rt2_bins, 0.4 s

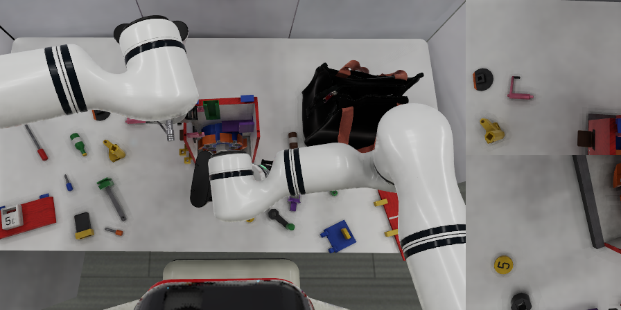R 283 -89 114, 16 -25 -96, 96 -17 21, 24. L 376 102 259, 19 13 -97, 10 -99 -11, 15. Camera 147 -11 866, 25 0 -97, -1 -100 0

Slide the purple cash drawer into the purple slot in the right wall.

0 122 120 130 119 149 177 152 128 128 128 128 128 128 190
